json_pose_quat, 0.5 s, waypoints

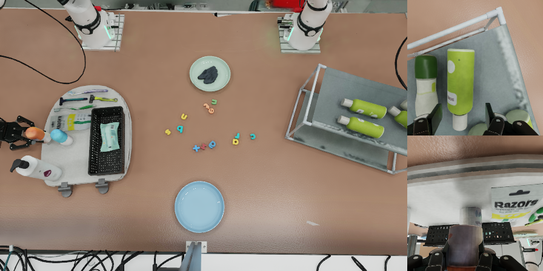R 570 -626 107, -1 86 -50, -100 2 5, 38. L 540 758 278, 1 -3 -100, 75 -66 3, 62. Camera 882 21 1035, -33 0 -95, 0 100 1
{"right": {"position": [0.570, -0.626, 0.107], "rotation": [0.340, -0.600, 0.627, 0.363], "gripper": 0.038}, "left": {"position": [0.540, 0.758, 0.278], "rotation": [0.016, 0.910, 0.413, -0.004], "gripper": 0.062}}

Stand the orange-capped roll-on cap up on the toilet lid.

{"right": {"position": [0.576, -0.628, 0.103], "rotation": [0.355, -0.609, 0.615, 0.353], "gripper": 0.000}, "left": {"position": [0.542, 0.770, 0.281], "rotation": [-0.001, 0.917, 0.399, -0.002], "gripper": 0.061}}
